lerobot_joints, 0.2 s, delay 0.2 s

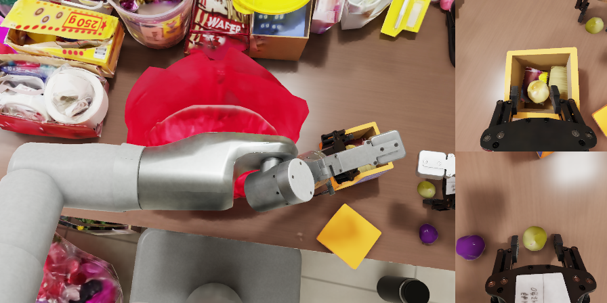R joints 92 79 -126 -91 21 3 53, 326 -393 18, 2 27 -96, 100 -5 0, 47. L joints -50 7 86 -97 -64 48 33, 359 -208 88, 43 -58 -69, -88 -44 -18, 42. Camera 149 8 865, 23 0 -97, 12 -99 2
{"right_j1.pos": 91.8, "right_j2.pos": 78.7, "right_j3.pos": -126.0, "right_j4.pos": -91.0, "right_j5.pos": 21.2, "right_j6.pos": 2.7, "right_j7.pos": 52.6, "right_grip.pos": 68, "left_j1.pos": -50.3, "left_j2.pos": 7.1, "left_j3.pos": 85.8, "left_j4.pos": -97.2, "left_j5.pos": -64.3, "left_j6.pos": 47.9, "left_j7.pos": 32.8, "left_grip.pos": 60}

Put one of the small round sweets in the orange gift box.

{"right_j1.pos": 90.7, "right_j2.pos": 77.8, "right_j3.pos": -126.2, "right_j4.pos": -90.1, "right_j5.pos": 21.7, "right_j6.pos": 2.2, "right_j7.pos": 51.4, "right_grip.pos": 67, "left_j1.pos": -50.9, "left_j2.pos": 7.2, "left_j3.pos": 86.4, "left_j4.pos": -97.2, "left_j5.pos": -64.6, "left_j6.pos": 47.7, "left_j7.pos": 32.9, "left_grip.pos": 59}
